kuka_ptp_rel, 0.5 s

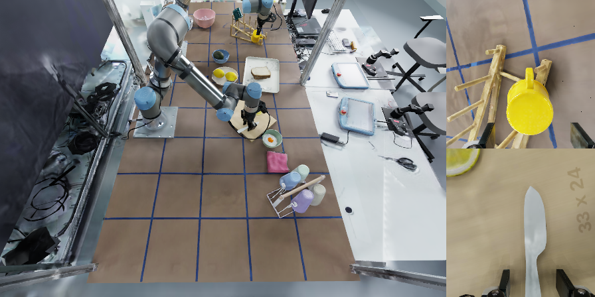R joints 72 -66 108 -134 -90 -46, 578 -421 29, -1 0 -100, 47 -88 0, 51. L joints -85 -125 -79 -63 120 18, 709 435 148, 0 51 -86, -21 -84 -50, 78. Camera 423 -1126 1010, 1 49 -87, 100 0 1

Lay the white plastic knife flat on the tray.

R: PTP_REL {A1 -0.01, A2 0.02, A3 0.06, A4 -0.07, A5 0.00, A6 -0.01}
R: GRIP(10.5)
L: GRIP(77.6)
